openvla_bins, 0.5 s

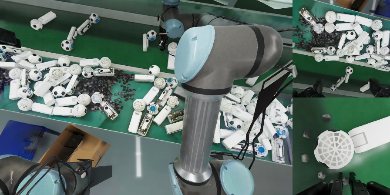R 103 -310 939, -3 39 92, -46 81 -36, 16. L -386 -142 402, -4 -10 99, -100 4 -4, 88. Camera 760, 3 -39 -92

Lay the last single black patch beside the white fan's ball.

128 128 128 128 128 129 85 128 128 128 128 128 128 255
